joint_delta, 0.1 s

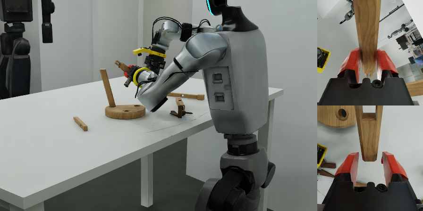R joints -85 -39 58 21 36 74 52, 349 -76 90, 14 28 -95, 84 -54 -4, 32. L joints -47 29 -60 0 89 33 -21, 389 -12 138, 92 -39 9, 30 53 -79, 19. Camera -548 1095 352, 57 -79 -23, -81 -59 1

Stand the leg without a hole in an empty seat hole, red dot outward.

R458457513469509524543501 L500499499499501500500481
